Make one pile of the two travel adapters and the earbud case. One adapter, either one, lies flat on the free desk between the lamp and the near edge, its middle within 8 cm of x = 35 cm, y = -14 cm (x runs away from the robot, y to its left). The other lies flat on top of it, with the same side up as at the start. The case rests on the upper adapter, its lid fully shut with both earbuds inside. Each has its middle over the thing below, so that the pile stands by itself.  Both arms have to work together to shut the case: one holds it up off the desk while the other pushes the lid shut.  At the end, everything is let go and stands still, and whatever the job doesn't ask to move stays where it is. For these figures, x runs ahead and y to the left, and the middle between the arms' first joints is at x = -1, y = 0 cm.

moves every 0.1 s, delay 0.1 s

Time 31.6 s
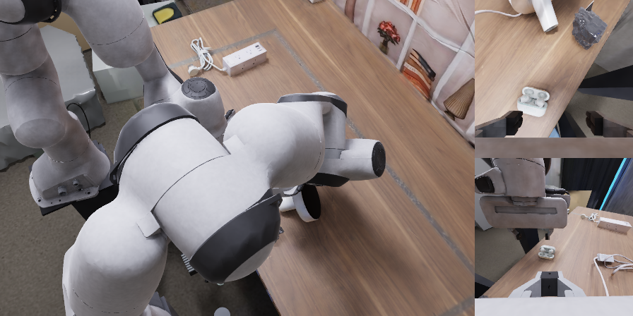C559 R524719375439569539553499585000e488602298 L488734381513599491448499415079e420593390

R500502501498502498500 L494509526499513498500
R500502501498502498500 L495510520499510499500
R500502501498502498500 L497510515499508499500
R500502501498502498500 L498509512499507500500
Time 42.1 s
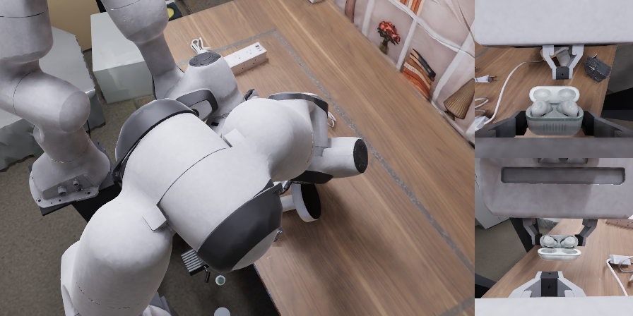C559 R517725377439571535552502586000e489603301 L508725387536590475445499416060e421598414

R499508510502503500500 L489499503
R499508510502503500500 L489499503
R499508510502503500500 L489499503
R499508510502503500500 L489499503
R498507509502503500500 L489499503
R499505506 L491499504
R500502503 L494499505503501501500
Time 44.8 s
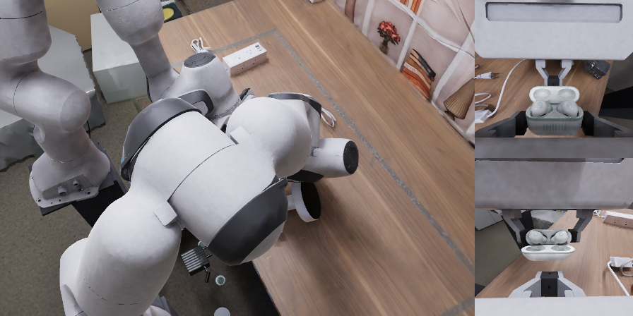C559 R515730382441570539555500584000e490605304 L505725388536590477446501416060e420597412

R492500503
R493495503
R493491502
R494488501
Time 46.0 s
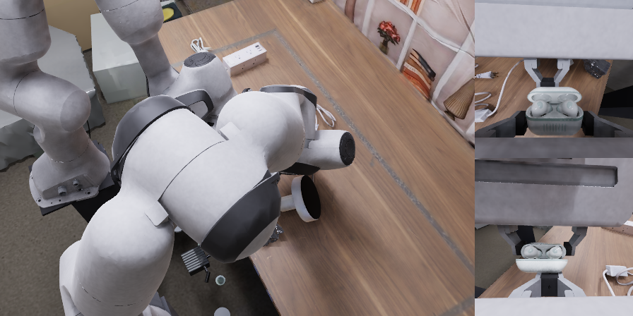C559 R513725385441571540554498584000e488603303 L505725388536591478446500416060e420597411

R490490495
R491492495
R492492494
R492493494
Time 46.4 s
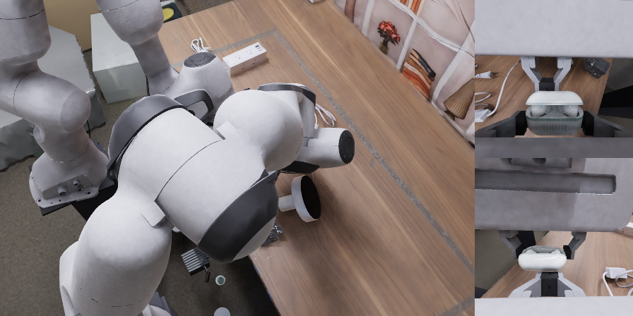C559 R512724386441571540554498584000e487603303 L505725388536591477446500416060e420597411

R493493494
R493492494
R493492494
R493492494
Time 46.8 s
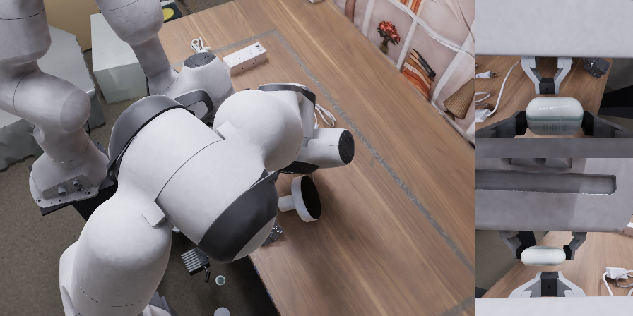C559 R512724386441571540554498584000e487603303 L505725388535591478446500416060e420597411

R493492494
R493493494
R494493495
R496495496
R497497497
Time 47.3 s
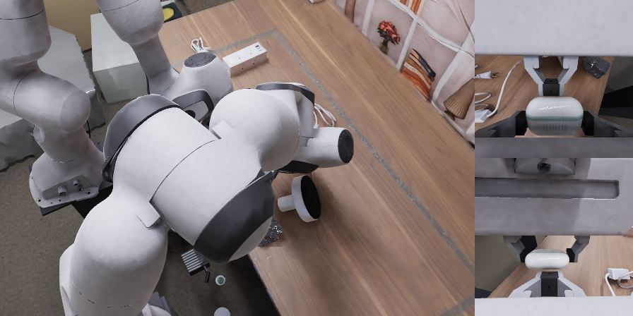C559 R511723385441570539554499584000e486602303 L505725388536591478446500416060e420597411

R498499498
R498499498
R498499499
R499499499
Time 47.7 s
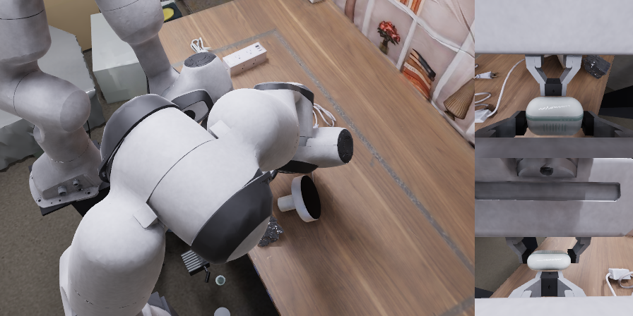C559 R511722385440570539554500584000e485601302 L505725388536591478446500416060e420597411

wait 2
R508493493
R516486488
R526481479
R532478471
R537477466
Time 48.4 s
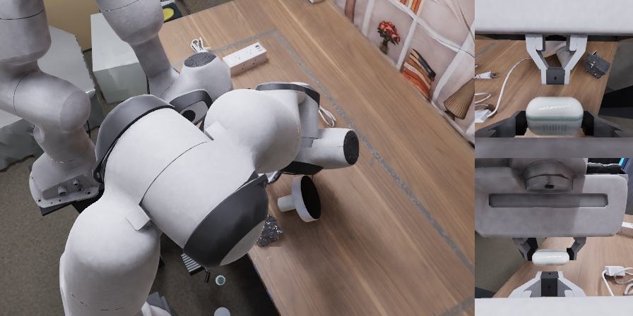C559 R514719382440570540556500583000e484600301 L505725388536591478446500416060e420597411

R529484473
R527488471499497499540 L500501495500498502500
R525492468499496498540 L501501491501496504500
R528492463499496498540 L502501486502494506500
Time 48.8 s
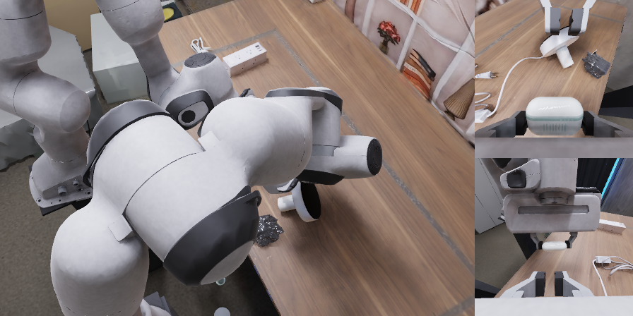C559 R522713373441570541557500582021e482597296 L505726387535591478446500416060e421597411

R523495470500496499540 L502499488503494505500
R525496467500496499533 L503496485505492506500
R526498464500496499519 L503494483507490508500
R529498459500496498500 L503493479508487510500
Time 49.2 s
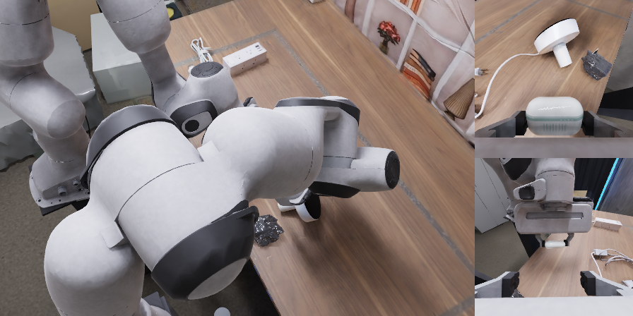C559 R528710365441570540557501582076e482597293 L506729383530593480449498414060e425597404

R524499467500496498500 L503489482507490507500
R525500465500496498500 L504487479507490508500
R526502463499496499500 L502489478506489509500
R529502459499495499500 L502493478506487511500
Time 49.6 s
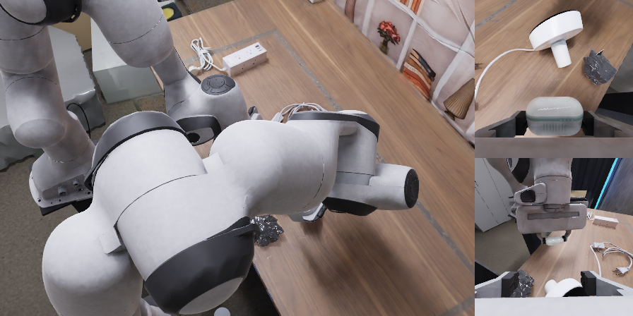C559 R534709355441570541557500582076e482596290 L507729376523597488458499409060e426596391

R525503466499496499500 L501494484504490508500
R526504465500496499500 L502496484504490508500
R527506463500496499500 L502497483504490509500
R530507459500495499500 L502499480505488511500
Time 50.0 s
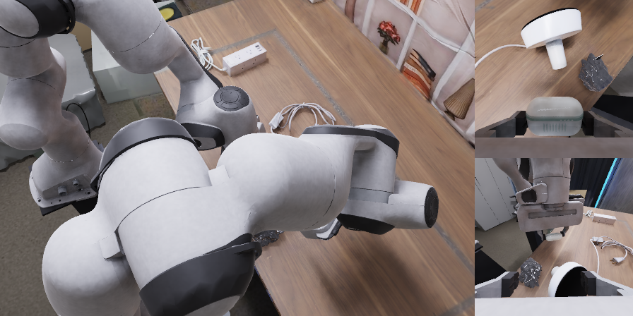C559 R540708345442570541557500582076e483596288 L508729369515599493467499406060e426595385

R526507467500495500500 L503499484504491509500
R526508469500496500500 L505502478504489511500
R525510471499496500500 L506505473505486514500
R520511478499495500500 L508509466505483517500
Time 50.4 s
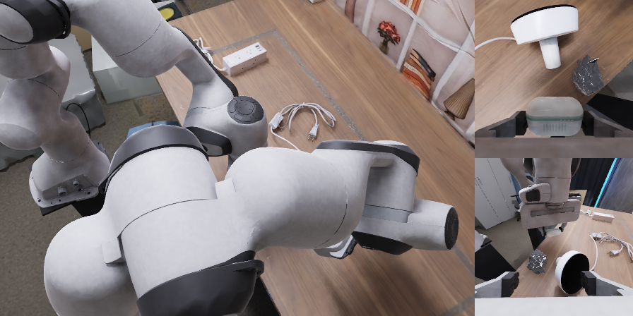C559 R545707336442570541558499582076e485597286 L507728363504600497476498403060e426596382

R515511485499495500500 L511510461505482519500
R511511491499495500500 L513511459505482519500
R509510493499495500500 L513512462503482519500
R508510494499495500500 L511511470502485514500
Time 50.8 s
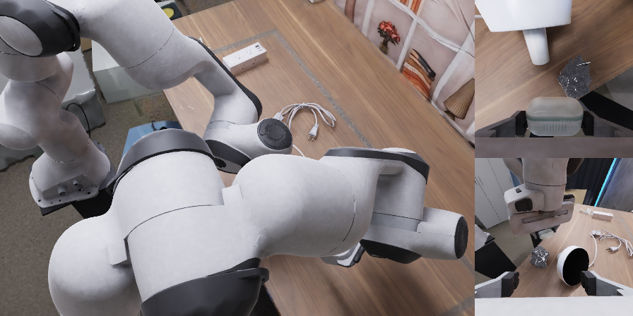C559 R548707333442570541558499582076e486597285 L508728352486599500492499400060e432599378

R508510494499495500500 L509514476500485514500
R508510494499495500500 L506515481500486513500
R508510494499495500500 L505515483500486513500
R508510494499495500500 L505511487500489510500
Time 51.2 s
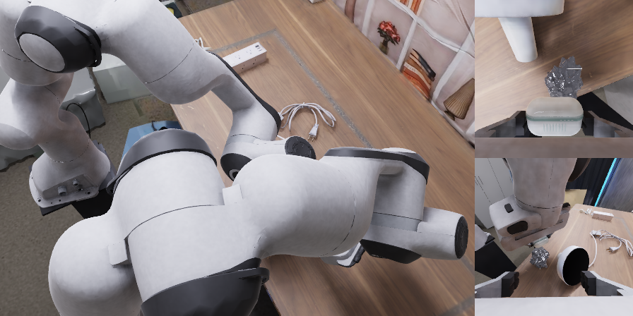C559 R548708333442571541557500582076e487598285 L510732345472596499504499400060e439605376

R507509495500496500500 L504511490500492506500
R506507497 L503510493500494504500
R503503498 L502509495500495503500
R501500498 L501509496501495502500
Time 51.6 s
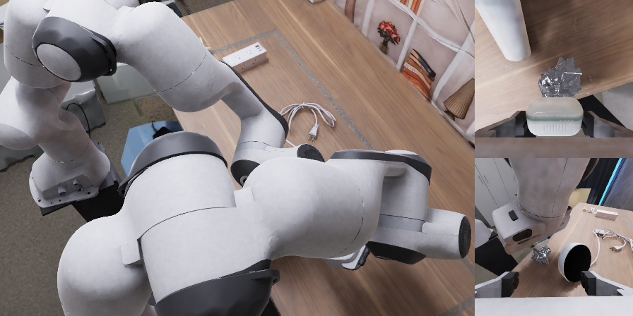C559 R549710332441571538554500584076e489599285 L511735342467594497508499400060e443608375

R500498499 L501509496501495502500
R500498499 L501510496501496502500
R500498499 L502508496500496501500
R500498499 L502505497500496501500
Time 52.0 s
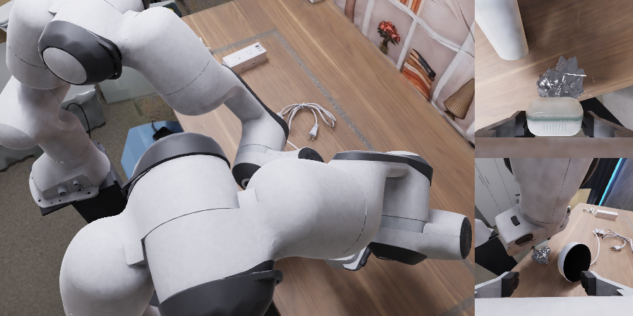C559 R550710332440570538554500584076e490600285 L511738342466594497509500400060e445610374

R499498499 L502503497500496501500
R499498499 L502501497500496500500
R499499499 L502500497500496500500
R499499499 L502500497500496500500
R499499499 L502500497500496500500
R499499499 L502500497500496500500
R499499499 L502500497500496500500
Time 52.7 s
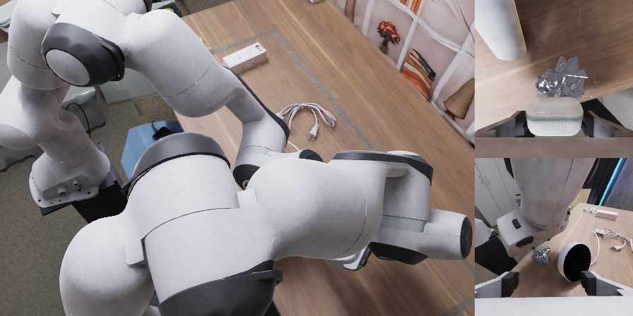C559 R550710332440571538554500584076e490600285 L511739342465594497510500400060e445610374

R499499499 L502500498500497500500
L501501499
hold
L501502501
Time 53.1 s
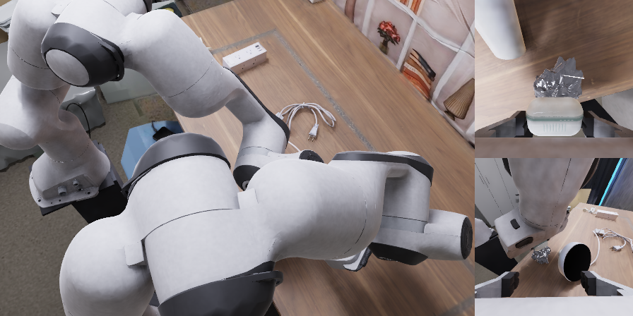C559 R550710331440571538554500584076e490600285 L511739341465594496512500401060e445611374

L501501501
L501501501
hold
hold
L501501501
L501501502
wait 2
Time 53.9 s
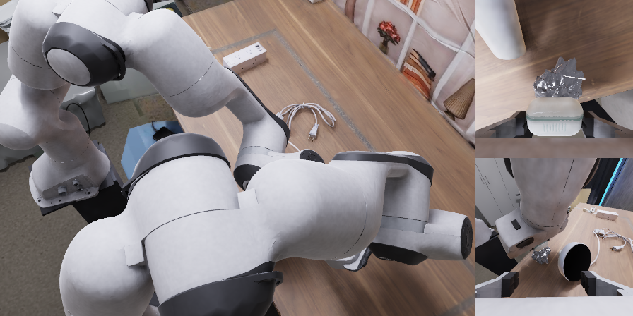C559 R550710332440571538554500584076e490600285 L511739341465594495513500401060e446611375

hold
hold
hold
hold
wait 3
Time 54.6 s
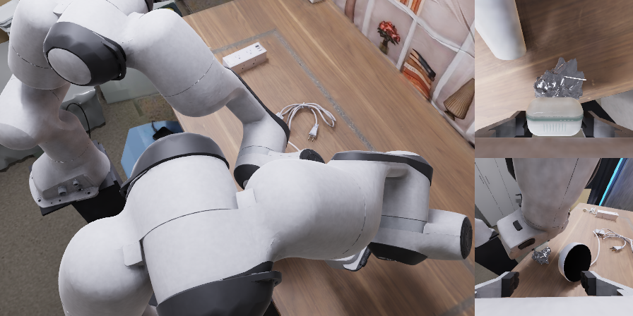C559 R549710331440571538554500584076e489599285 L511739341465594495513500401060e446611375

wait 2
L500501500
L500503500
L500503500
L500503500
L500501500500500500518
L500501500501500500518
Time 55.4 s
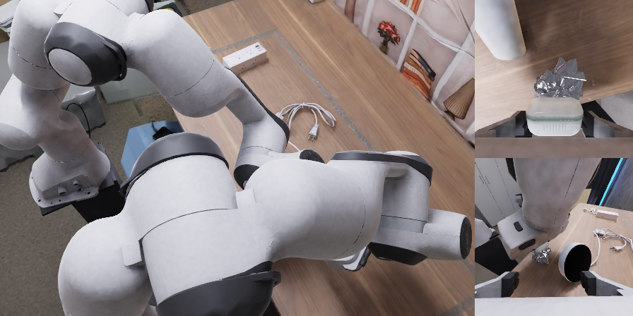C559 R549710331440571538554500584076e489599285 L511739341465594495513500401062e446611375

L500500500501500500515
L500498500
L500491500
L500484500
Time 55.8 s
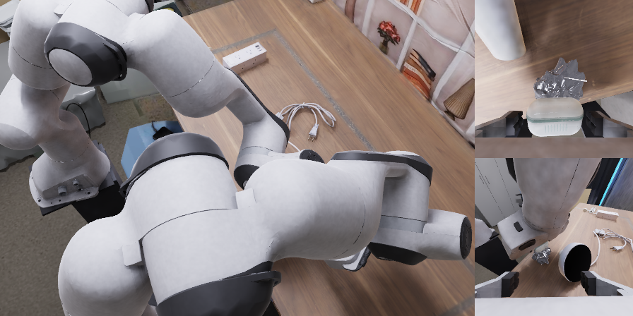C559 R549710331440571538554500584076e489599285 L511739341465594495513500401078e446611375

L496465500
L492447501
L487439501
L483439502
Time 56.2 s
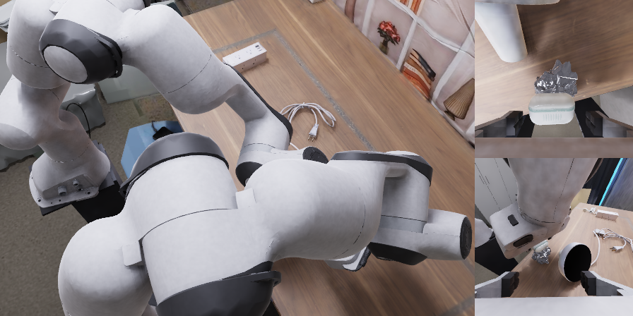C559 R549710331440571538554500584076e489599285 L512733340465594495513500401078e444609375

L483456503
L483474504
L484488505
L485495505
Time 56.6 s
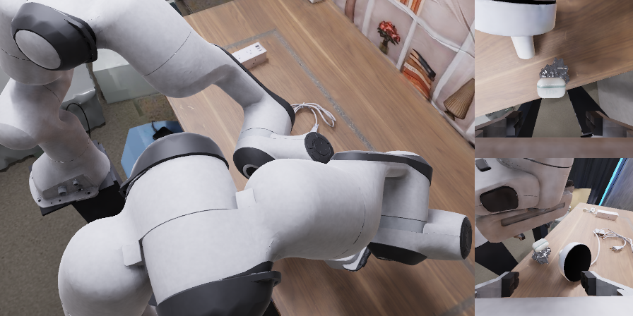C559 R549710331441571538554500584076e489599285 L512721340467594496512500401078e437603376

L486496504
L488495504
L489494503
L489494503
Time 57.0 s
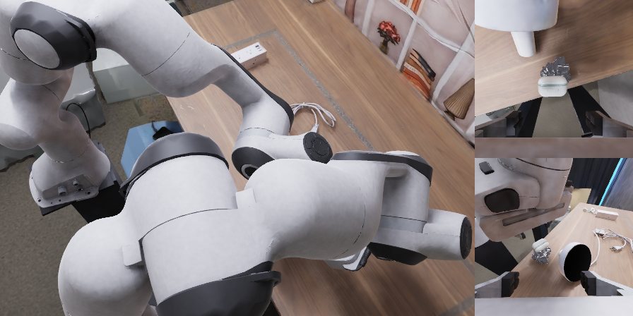C559 R549710331441571538554500584076e489599285 L511722340466594496512501401078e437603376

L489494503
L489494503
L489494503
L489494503
L490494503
L492493502
L495494501
L497496500
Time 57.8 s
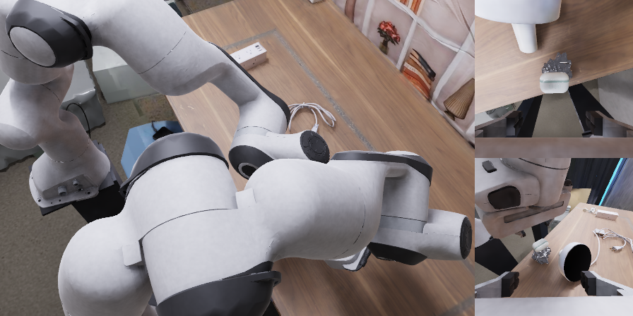C559 R549710331441571538554500584076e489599285 L509721341465594496513501401078e436602377

L498497500
L498498500
L498499500
L499499500
L499498500
L499498500
L499498500
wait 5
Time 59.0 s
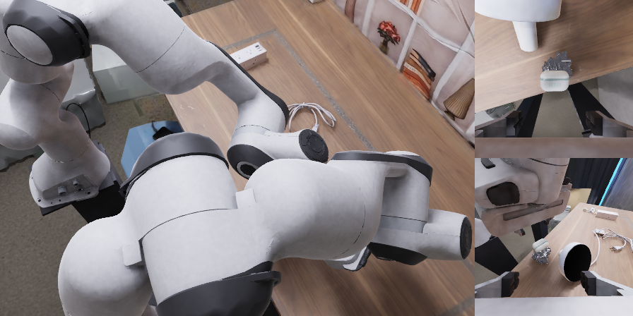C559 R549710331441571538554500584076e489599285 L508720341465594496513501401078e435602377

hold
hold
hold
hold
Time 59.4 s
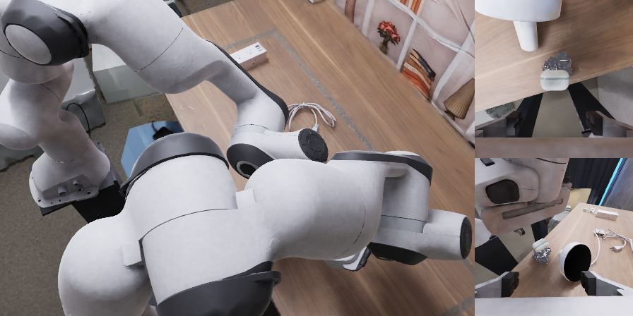C559 R549710331441571538554500584076e489599285 L508720341465594496513501401078e435601377

hold
hold
hold
hold
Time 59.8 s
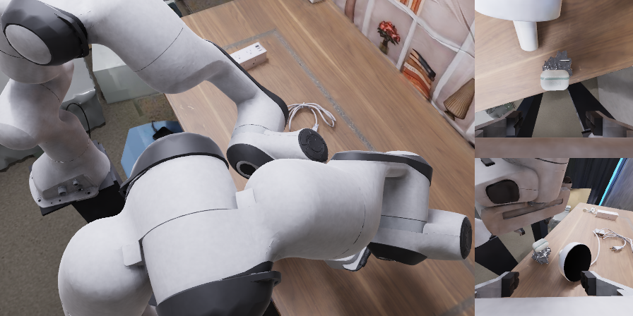C559 R549710331441571538554500584076e489599285 L508720341465594496513501401078e435601377

done
